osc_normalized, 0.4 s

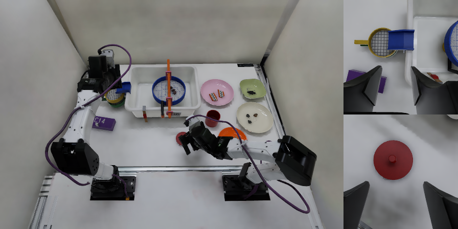R 199 -60 63, 63 44 -65, 59 -80 3, 86. L 399 296 270, 79 2 -61, 4 -100 3, 46. Camera -201 36 959, 52 0 -85, -1 -100 0

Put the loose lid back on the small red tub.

[0.006, 0.015, -0.018, -0.008, 0.019, 0.024, -1.00, 0.000, 0.000, 0.000, 0.000, 0.000, 0.000, -0.06]
